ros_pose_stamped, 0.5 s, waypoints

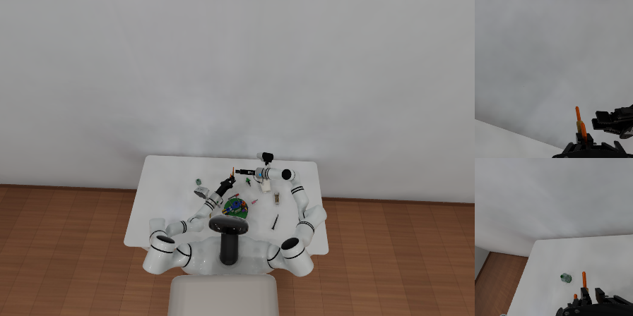R 483 -35 239, 34 74 -58, 36 -67 -65, 15. L 463 0 203, 83 -56 -6, -39 -65 65, 6. Camera -149 -22 1473, 50 0 -86, 1 -100 1
right_pose: {position: {x: 0.4834, y: -0.0351, z: 0.2392}, orientation: {x: -0.883, y: -0.098, z: -0.235, w: 0.395}}
right_gripper: {position: 0.0155}
left_pose: {position: {x: 0.4628, y: 0.0004, z: 0.2025}, orientation: {x: 0.726, y: 0.043, z: 0.545, w: 0.417}}
left_gripper: {position: 0.0059}

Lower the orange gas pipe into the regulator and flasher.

right_pose: {position: {x: 0.4367, y: -0.0954, z: 0.2187}, orientation: {x: -0.901, y: -0.159, z: -0.219, w: 0.338}}
right_gripper: {position: 0.0163}
left_pose: {position: {x: 0.4596, y: -0.0016, z: 0.2073}, orientation: {x: 0.739, y: 0.089, z: 0.500, w: 0.444}}
left_gripper: {position: 0.0000}
